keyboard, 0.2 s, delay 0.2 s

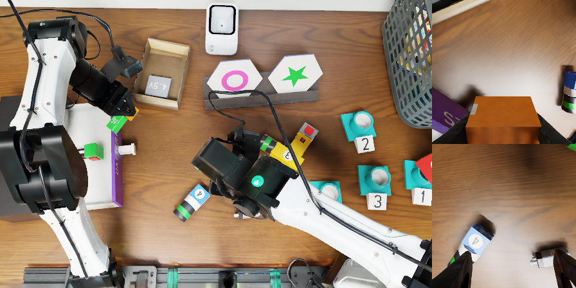R 47 752 188, -9 94 34, 98 14 -11, 58. L -192 753 344, 44 89 -11, 71 -42 -57, 38. Camera 900, 2 94 33, 100 -2 0

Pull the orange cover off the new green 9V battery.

R> a7 r8 w4 i5 q6 l3 L> d13 s1 k5 q6 l3 x38
